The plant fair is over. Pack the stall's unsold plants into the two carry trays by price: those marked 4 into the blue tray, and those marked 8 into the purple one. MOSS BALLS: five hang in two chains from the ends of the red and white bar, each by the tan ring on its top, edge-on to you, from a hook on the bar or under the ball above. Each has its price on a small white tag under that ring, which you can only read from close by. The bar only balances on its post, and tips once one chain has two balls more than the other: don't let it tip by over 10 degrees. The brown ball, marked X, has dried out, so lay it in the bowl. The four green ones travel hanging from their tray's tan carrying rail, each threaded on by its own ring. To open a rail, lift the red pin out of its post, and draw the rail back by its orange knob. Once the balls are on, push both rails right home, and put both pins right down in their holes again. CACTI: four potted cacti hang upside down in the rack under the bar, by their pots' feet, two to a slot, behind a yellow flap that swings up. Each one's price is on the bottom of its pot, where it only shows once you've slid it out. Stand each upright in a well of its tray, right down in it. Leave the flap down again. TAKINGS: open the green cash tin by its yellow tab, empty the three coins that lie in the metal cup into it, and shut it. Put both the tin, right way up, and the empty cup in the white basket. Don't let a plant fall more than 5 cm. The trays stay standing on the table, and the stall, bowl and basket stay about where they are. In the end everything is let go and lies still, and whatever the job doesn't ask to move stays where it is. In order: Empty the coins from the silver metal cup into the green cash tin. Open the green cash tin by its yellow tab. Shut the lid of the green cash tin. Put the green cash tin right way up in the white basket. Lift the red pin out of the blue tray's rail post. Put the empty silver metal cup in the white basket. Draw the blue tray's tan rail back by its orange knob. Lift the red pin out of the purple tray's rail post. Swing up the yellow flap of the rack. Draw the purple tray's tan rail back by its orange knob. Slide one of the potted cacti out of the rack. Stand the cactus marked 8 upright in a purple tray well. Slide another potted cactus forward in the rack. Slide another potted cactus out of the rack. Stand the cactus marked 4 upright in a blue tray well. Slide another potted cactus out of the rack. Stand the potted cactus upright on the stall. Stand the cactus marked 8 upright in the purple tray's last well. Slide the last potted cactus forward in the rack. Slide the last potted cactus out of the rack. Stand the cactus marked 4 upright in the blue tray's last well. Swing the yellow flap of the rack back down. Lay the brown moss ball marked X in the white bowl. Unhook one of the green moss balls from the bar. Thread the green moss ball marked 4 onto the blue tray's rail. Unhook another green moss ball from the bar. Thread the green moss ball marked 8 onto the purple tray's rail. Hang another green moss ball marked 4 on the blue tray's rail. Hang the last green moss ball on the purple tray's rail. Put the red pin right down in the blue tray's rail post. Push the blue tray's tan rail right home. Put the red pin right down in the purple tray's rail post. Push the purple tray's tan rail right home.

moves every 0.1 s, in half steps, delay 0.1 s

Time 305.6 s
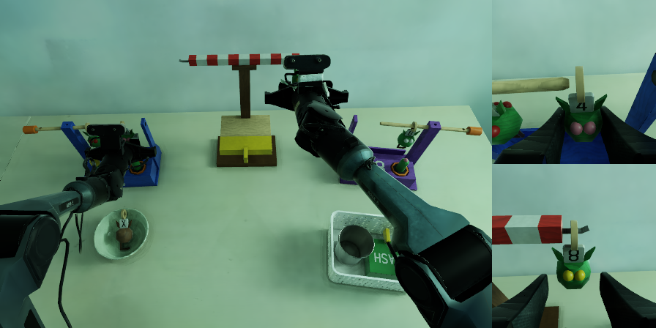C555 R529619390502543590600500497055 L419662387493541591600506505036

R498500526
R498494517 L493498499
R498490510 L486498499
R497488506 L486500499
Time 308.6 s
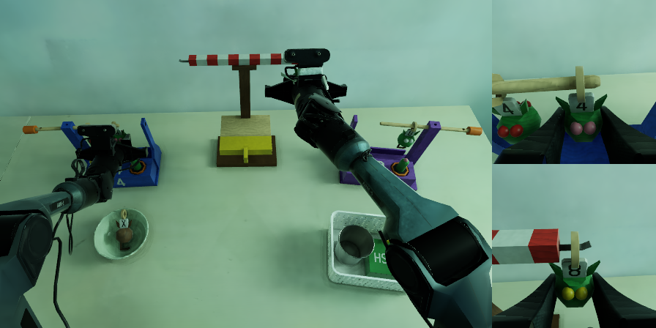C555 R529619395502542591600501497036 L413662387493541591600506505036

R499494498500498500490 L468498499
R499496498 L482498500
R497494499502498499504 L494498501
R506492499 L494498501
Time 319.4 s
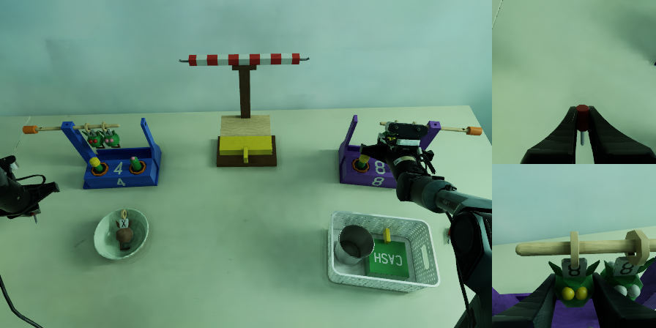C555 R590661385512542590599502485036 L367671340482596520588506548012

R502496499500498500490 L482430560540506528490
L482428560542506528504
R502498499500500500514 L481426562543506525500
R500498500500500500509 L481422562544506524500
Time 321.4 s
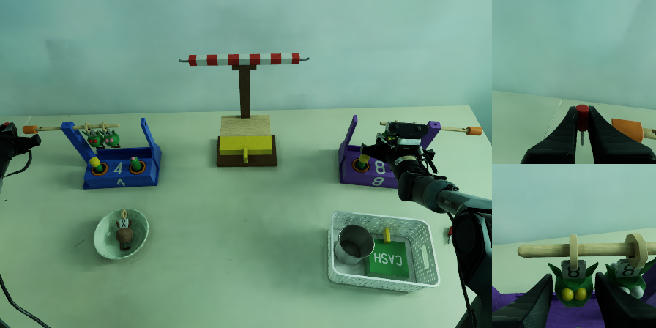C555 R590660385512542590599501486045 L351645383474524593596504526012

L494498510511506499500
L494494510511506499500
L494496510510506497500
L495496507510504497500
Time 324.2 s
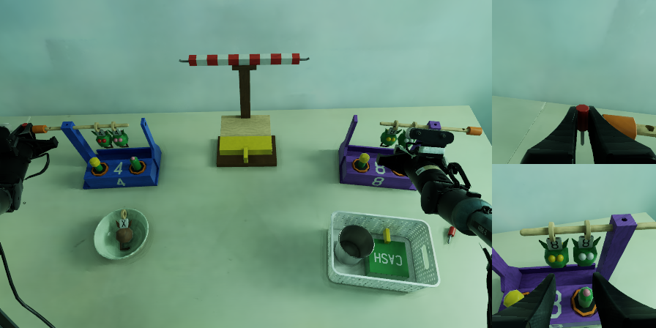C555 R595653367515554583598502480037 L361648385478518596598500522012

R542520451470510507500 L548504504
R546522450466512509500 L538504503500502500504
R552528445461516512500 L537504501
R553534442459516513500 L539504502
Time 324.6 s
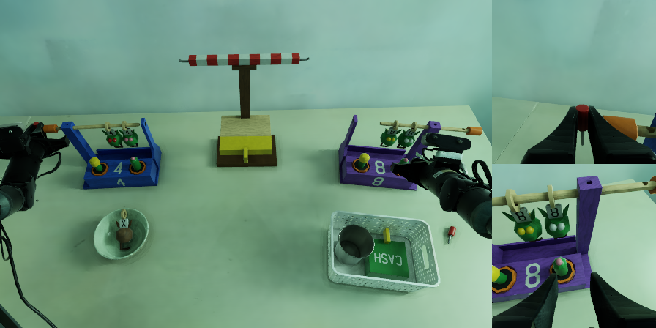C555 R602657358518570569596502473035 L367648386479518596598500522012

R550536441457516514500 L532504501
R550540441457516514500 L523504501
R549546442456516515500 L516504500
R547550443454516516500 L516504500
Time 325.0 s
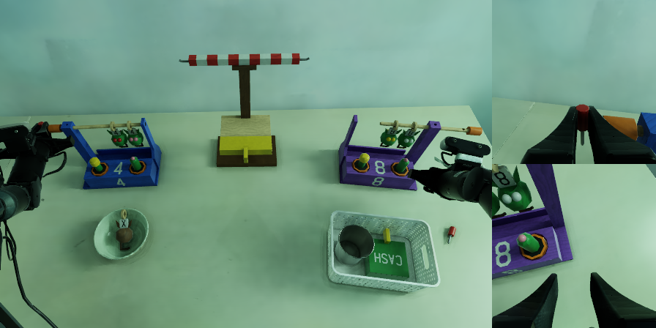C555 R610661349517585550593503464035 L369648386479518596598500522012

R547548443455516517500 L516504500
R547546443455516517500 L516504500
R530534459468512512500 L512504501
R527530461472510511500 L509504500
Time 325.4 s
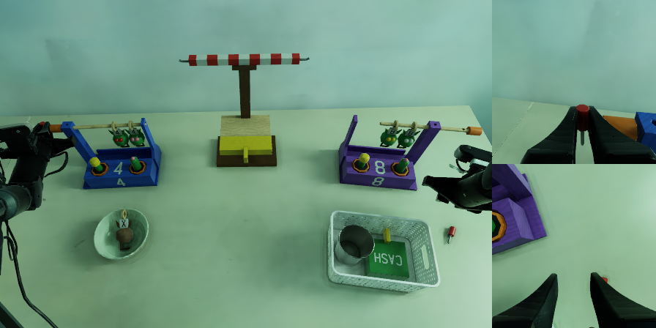C555 R617667341512595528589502455035 L371648386479518596598500521012

R526528464473510512500 L504504500
R529528464473510512500 L503504501
R522524473480508509500
R516520475483506507500 L503502501
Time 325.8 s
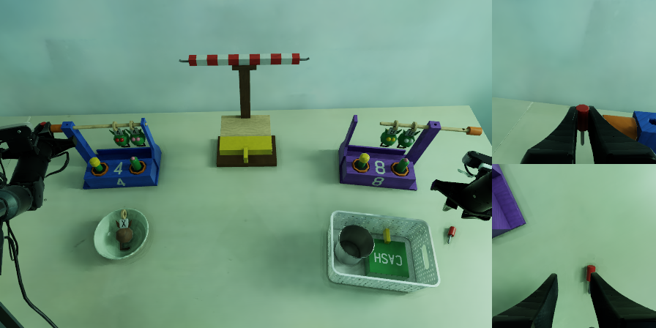C555 R621671337507599515587501450035 L371648386479518596598500521012

R516518478483506507500
R517518477483506507500
R516518478485506506500
R516518478485506506500
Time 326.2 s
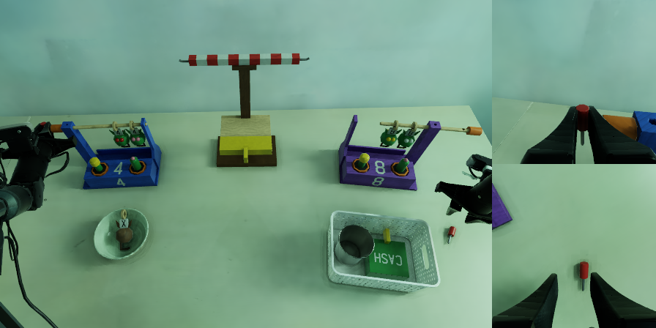C555 R623672335504600508585501448035 L371648386479518596598500521012

R514516479485506506500
R516516478485506506500
R511514483488504504500
R509512486492502502500
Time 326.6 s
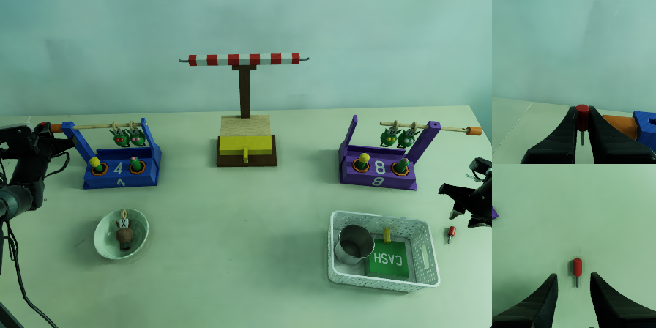C555 R624674333501600502584500446035 L371648386479518596598500521012

R506508490
R504508491
R504508491
R504508491
R505506493
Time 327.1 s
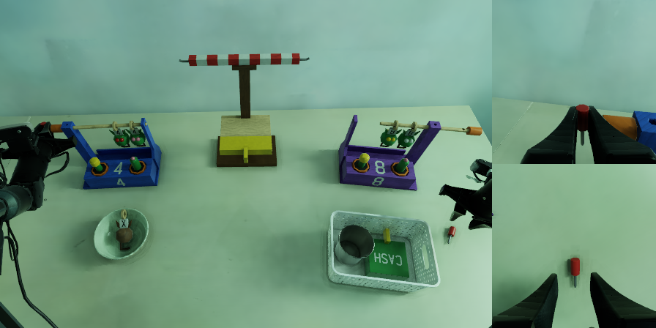C555 R625674332501600501584500445035 L371648386479518596598500521012

R502504495
hold
hold
hold
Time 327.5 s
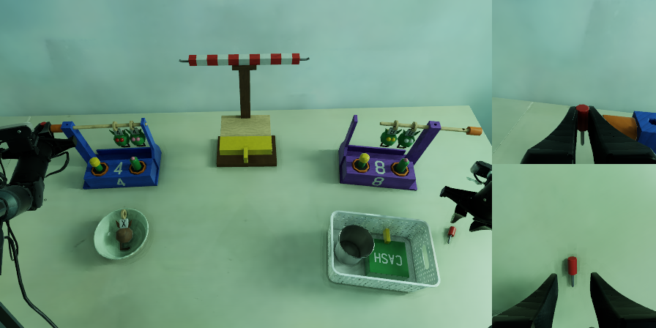C555 R625675331501600499584499445035 L371648386479518596598500521012

R498518501 L495472496
R498536501 L490442494
R497542499 L487428493
R496546502 L493410490510500502500
R497544504 L498402488516498500500
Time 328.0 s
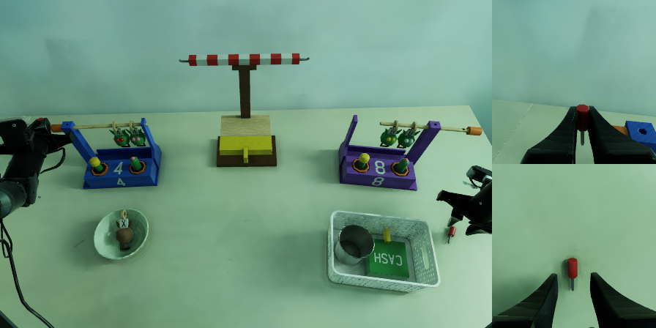C555 R625680330500600498583499445035 L372642386481519596598501519012

R498536505 L497416486516496500500
R498530505 L518436483519494501500
R498526505 L537452480522492499500
R498520505 L539462479523490501500
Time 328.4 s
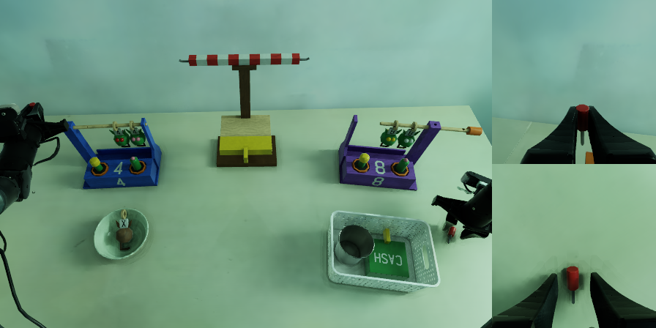C555 R624685330500600498583499445035 L377630384481511598598500519012

R500514504 L532480483519490501500
R499508503 L519496485513490502500
R497506504 L511508487510490502500
R497506504 L506508490507490501500
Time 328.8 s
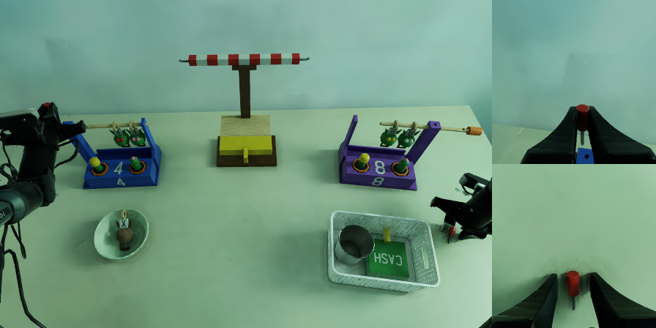C555 R624687331500600498583499445035 L386629383480503598598500520012

R499504503 L500506491506490499500
R499504503 L489510497504492500500
L480514501502494499500
L475518504502494499500
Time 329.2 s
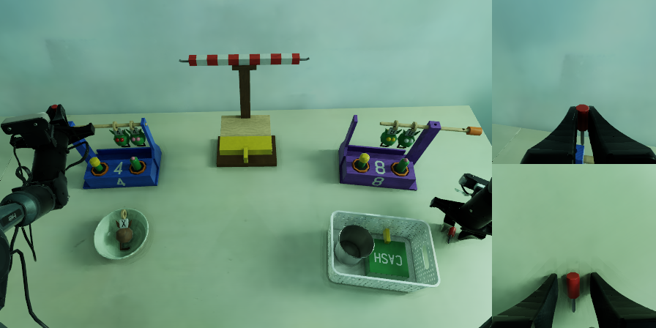C555 R625687331500600499583499445035 L389629382478501598598500522012

L476522506502494499500
L474518507502494499500
L476512506504494498500
R500500500500498500473 L475502504504494500500
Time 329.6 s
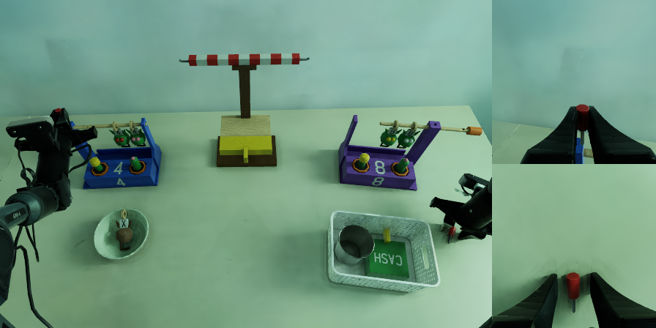C555 R625687331500600499583499445035 L389633383478502598598500522012

R500500500500498500473 L476496502504494500500
R500500500500500500487 L476494502504494500500
L476494502504494500500
L476494502504494500500
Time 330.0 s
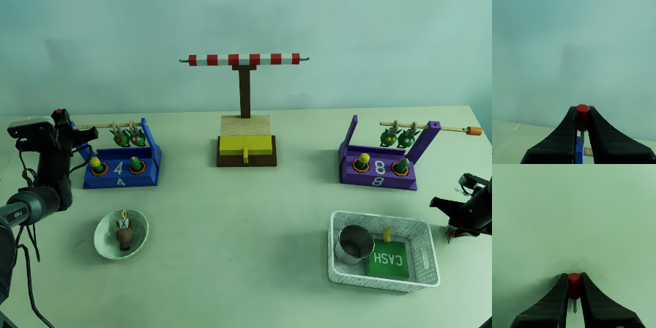C555 R625687331500600499583499445012 L389634383478502598598500522012

L479496500502494499500
L486500499
L487500498
L492502498
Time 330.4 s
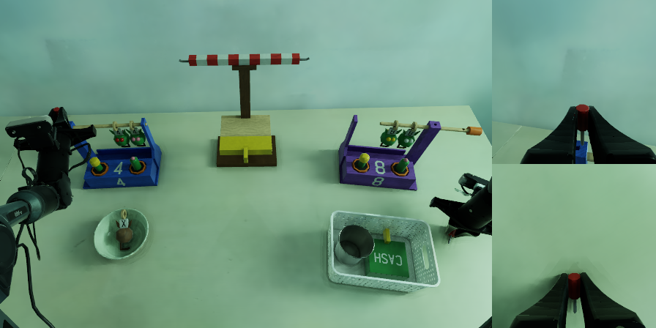C555 R625687331501600499583499445012 L387633384477500597597500523012

L496502500
hold
hold
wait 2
R501470502504498498490 L500510500
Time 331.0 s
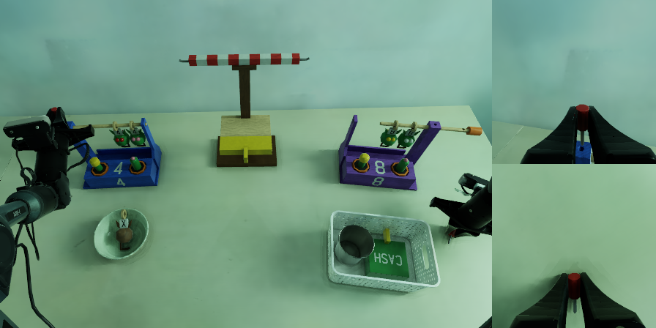C555 R625687331501600499583499445012 L387633384476500597597500524012

R503440505508498494490 L499516498
R504418507511498492490 L497520499
R511412517520498482490 L498516501
R514416522528496476490 L498514505
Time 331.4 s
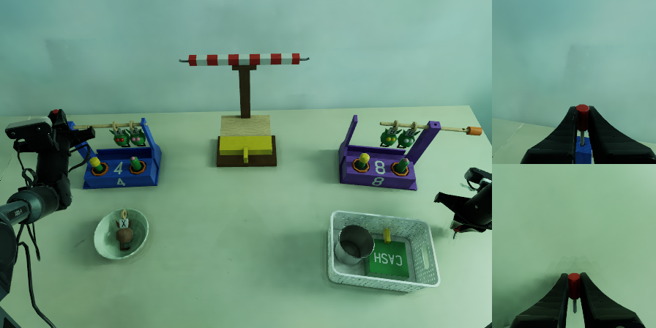C555 R626680332504600504583499445012 L386635384476501597597500524012

R518426529534496470490 L499510507
R522428536539496468490 L498508510
R524428541542496468490 L498512510
R524426541542494468490 L499514512
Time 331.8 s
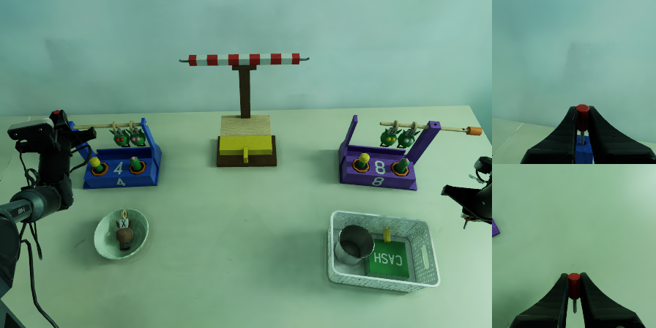C555 R628670335518596520584495447012 L386637385476501597597500524012

R524424544545494469490 L499510507
R524422544546494471490 L500504504
R524424546546494471490 L500512500
R526424549547494473490 L502520499
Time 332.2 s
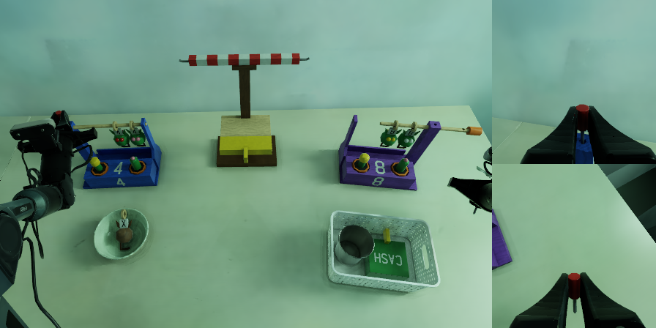C555 R632661341531586541585493448012 L386638386476501597597500524012

R527428556547492473490 L502520499
R528430562548490475490 L502518499
R533436566549490476490 L502518499
R538446571550488478490 L502518499
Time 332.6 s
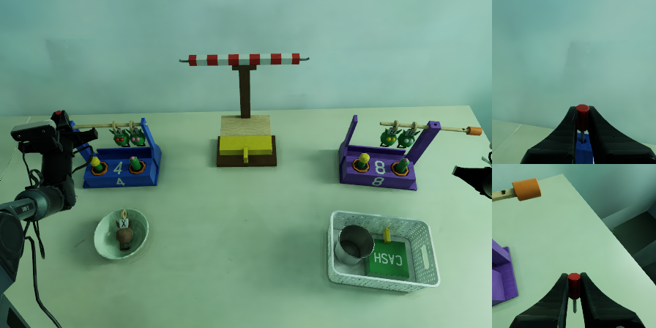C555 R635653350539568562587494451012 L386638386476499597597500524012

R539462577549486481490 L502518499
R536474580546484484490 L501518497
R527474558533488489490 L502516499
R526470554533490489490 L502514499
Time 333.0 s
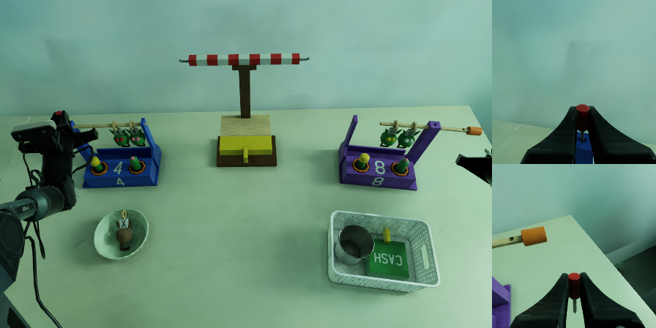C555 R640651362539549578590497457012 L386639386476499597597500524012

R526468552531490490490 L503506496
R526470552531490490490 L501494497
R521472539526492493490 L502490499
R519472531522492495490 L502490499
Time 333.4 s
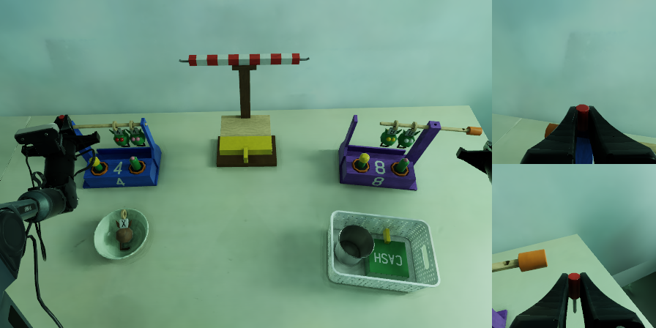C555 R643650370536536586592499462012 L386642386476502597597500524012

R517472527521494493490 L502492499
R518474525520494494504 L502492499
R515474524518494495490 L502492499
R516474521518496495500 L502492499
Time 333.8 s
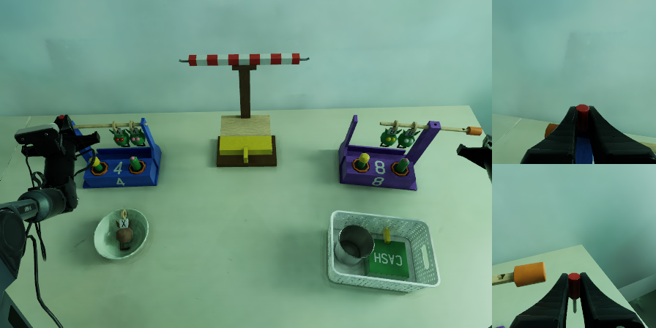C555 R645650374533528590594501466012 L386642386476502597597500524012

R515474519518496495490 L500492500
R515474519518496495504 L500494500
R516474517513498495500 L500494500
R512474510512498496490 L500494500
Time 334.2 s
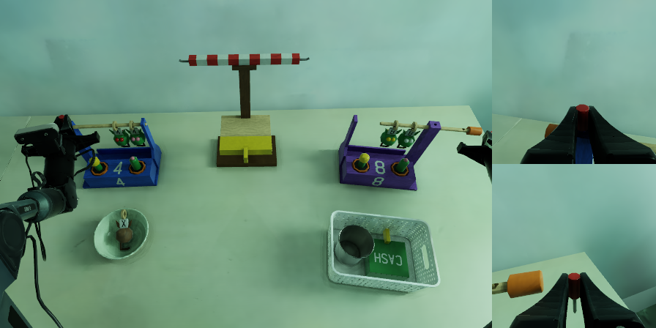C555 R646650377530522593595502468012 L386642386476501597597500524012

R510476506507500496490
R508476502507500496490
R510476502507500496504
R510476502507500496500
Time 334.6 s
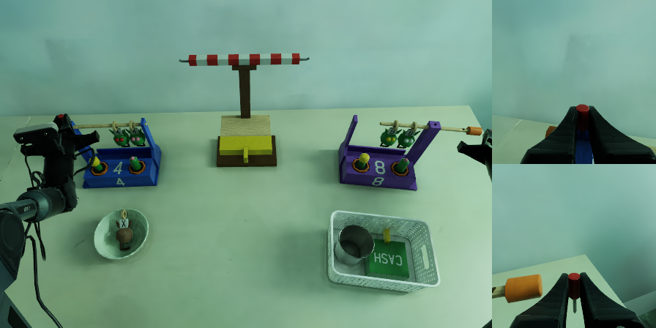C555 R646650378530521593595501469012 L386641386476501597597500524012

R510478502505502497490
R507482501
R503488501
R503490501503500501504
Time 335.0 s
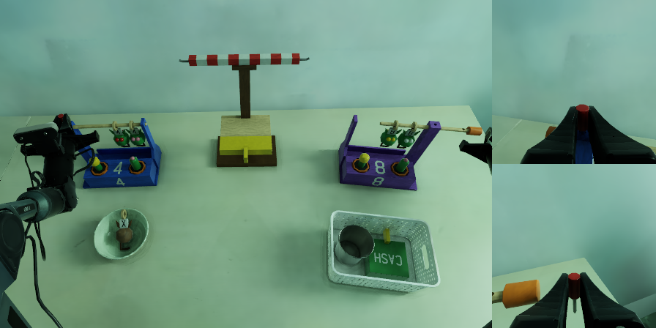C555 R647648378530519593595501469012 L386641386476501597597500524012

R503490501
R502492499502500499490
hold
hold
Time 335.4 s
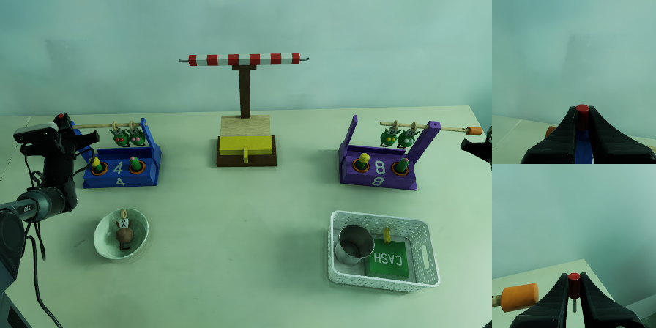C555 R647648378530519594595501469012 L386641386476501597597500524012

R500498500500500500504
R475500504 L500474500
R450502508500500500490 L499448498
R431504512 L499428498
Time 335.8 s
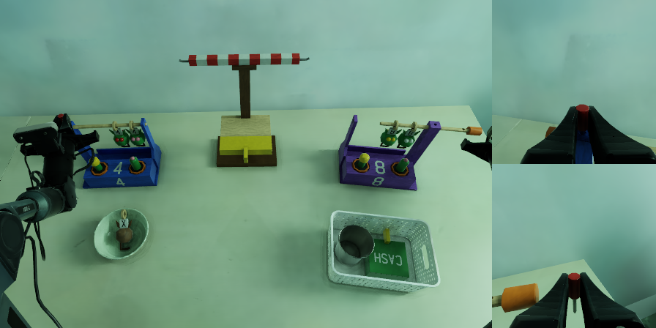C555 R646647378531518593595502469012 L386640386476502597597500524012

R420506516500498500490 L500412500
R422506515500498500504 L501436502
R424506515 L501472502
R443506512499496498490 L499496503
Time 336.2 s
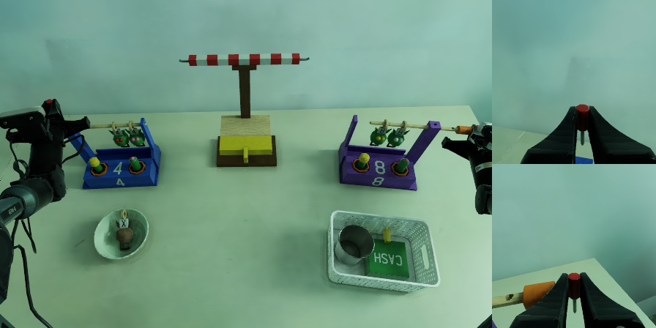C555 R636648380530518593595502469012 L386628385476500597597500524012

R458506506 L499502503
R466504504
R465504503
R462504505500498500504
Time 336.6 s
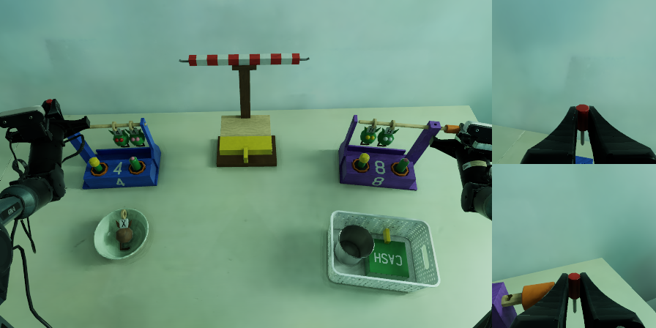C555 R630648381530518594595501470012 L385628385476501597597500524012

R470504503 L500508500
R479504502500498500490 L501516497
R485504501 L502520495
R487504500 L502520495
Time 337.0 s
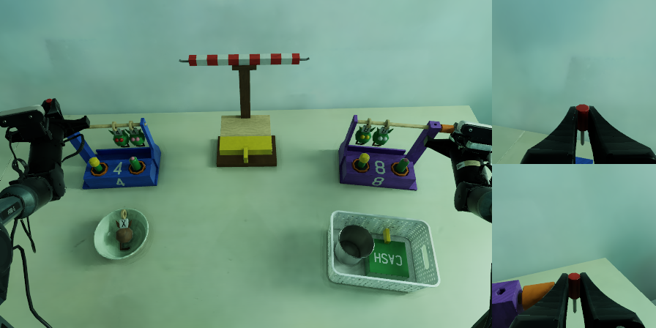C555 R627648382530518594595501470012 L385628385476500597597500524012

R487504500498500501504 L502526495
R487504500 L499530494
R489504501498498501490 L499534494
R494504501 L499536494
